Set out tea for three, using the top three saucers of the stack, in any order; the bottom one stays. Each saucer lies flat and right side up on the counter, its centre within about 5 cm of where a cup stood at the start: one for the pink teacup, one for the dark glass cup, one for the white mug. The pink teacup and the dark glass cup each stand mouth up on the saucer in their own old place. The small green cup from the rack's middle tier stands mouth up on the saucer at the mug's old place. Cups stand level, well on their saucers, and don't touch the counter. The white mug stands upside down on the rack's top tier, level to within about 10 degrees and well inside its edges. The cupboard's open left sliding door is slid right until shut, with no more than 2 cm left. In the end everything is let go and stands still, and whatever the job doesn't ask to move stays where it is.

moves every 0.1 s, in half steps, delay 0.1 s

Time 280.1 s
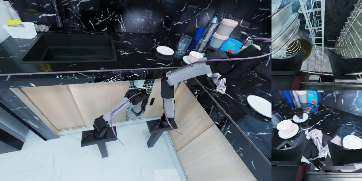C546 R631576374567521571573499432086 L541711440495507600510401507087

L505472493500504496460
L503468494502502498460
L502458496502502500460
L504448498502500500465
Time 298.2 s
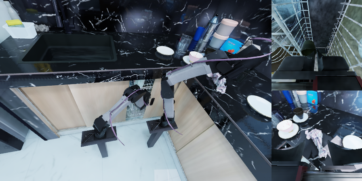C546 R631576374567521571573499432086 L540694450478500598499400500006

L498472496503502506494
L495478492499502508494
L493484489497502508494
L493494489497502508494
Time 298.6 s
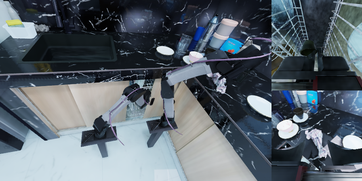C546 R631576374567521571573499432086 L541686450479497598497400496006

L495504488495502509494
L496514482493506511494
L498518474493508511494
L503518464493512511494
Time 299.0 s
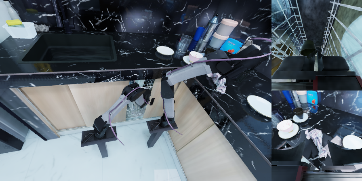C546 R631576374567521571573499432086 L540684450480497598498400496006

L506518457493516509494
L506516455495520509494
L506514457497520506494
L503516468497516506494
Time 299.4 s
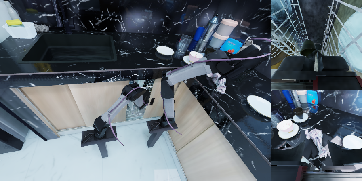C546 R631576374567521571573499432086 L541684444487498599499400498006

L503518472495516509494
L502518474497514508494
L502514474497514506494
L501516472497514508494
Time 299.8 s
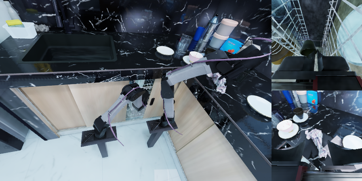C546 R631576374567521571573499432086 L542684441495498600500400498006

L500516478497510508494
L500514478497510508494
L500516476497512508494
L498514478497510508494
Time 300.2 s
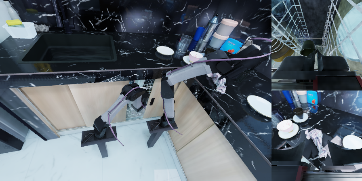C546 R631576374567521571573499432086 L543684438500498600500400498006

L499516484497506508494
L497516488497504506494
L495514488497502506494
L495514490497502506494
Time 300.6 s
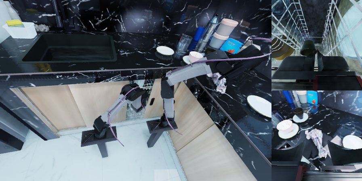C546 R631576374567521571573499432086 L543684437503498600500400498006

L493514491497500506494
L495512492499500506494
L497510494
L498506498
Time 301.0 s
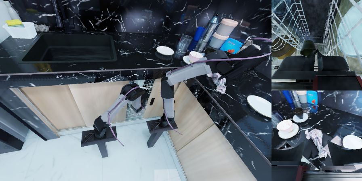C546 R631576374567521571573499432086 L543685436503499600502400499006

L498508498
L498506500
L498506500
L498506500
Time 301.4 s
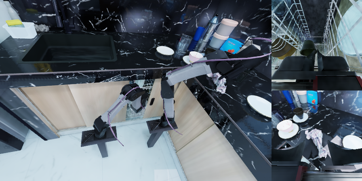C546 R631576374567521571573499432086 L543685436504499600503400499006

L498506500
L498506500
L498506500
L498506500
L498506500
L499508494496502504494
L501512490495504507494
L506518479493510513494
L514516473492516517494
L517514468492518521494
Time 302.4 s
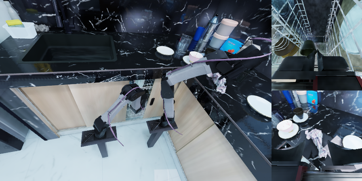C546 R631576374567521571573499432086 L543689434507502600507400502006

L513508471492516521494
L508508473494514523494
L504508478496512524494
L496514482501508528494
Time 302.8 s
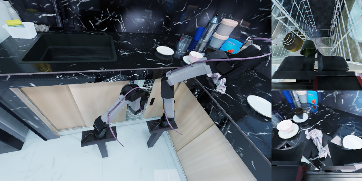C546 R631576374567521571573499432086 L546693428518509598519402506006

L493518485505506532494
L489522487507504535494
L487532487508504537494
L487544485506502540494
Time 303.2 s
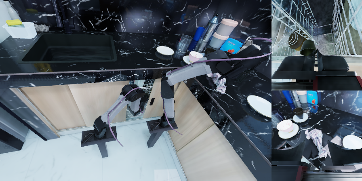C546 R631576374567521571573499432086 L546694425522509597532405501006

L486558481504504542494
L485562471502504544494
L485556465500504544494
L484546461500504542494
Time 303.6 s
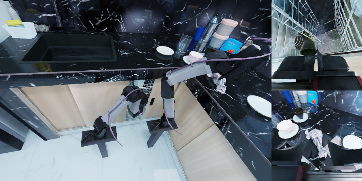C546 R631576374567521571573499432086 L545699422523509597548412497006

L484540459502502540494
L481524450499504534494
L481510446499506530494
L484498461498504520494
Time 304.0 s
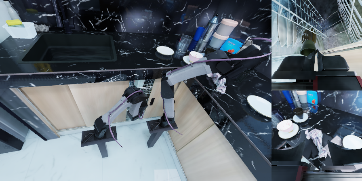C546 R631576374567521571573499432086 L543705413525515596564423495006

L496474474501504512494
L498468478503504508494
L496474476501504508494
L496480478501504508494
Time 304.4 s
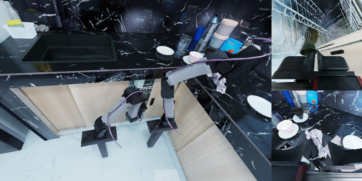C546 R631576374567521571573499432086 L541704407528518594570429493006

L496482482501502508494
L497484490
L497484492
L495484492500500504494
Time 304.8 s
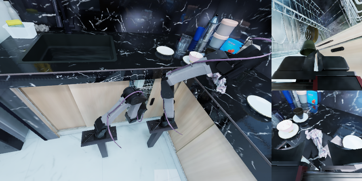C546 R631576374567521571573499432086 L541703404530519593572431491006

L495484488
L497482488500502504494
L499484492
L500486498
